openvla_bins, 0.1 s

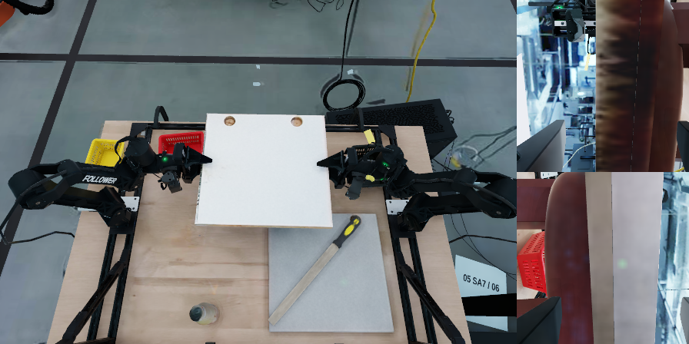R 178 -9 910, -100 -2 3, -2 -42 -91, 52. L -146 -22 918, 100 2 2, -3 43 90, 51. Camera 1025, 0 -41 -91

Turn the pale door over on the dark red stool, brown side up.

127 128 128 128 128 128 155 129 128 128 128 128 128 152
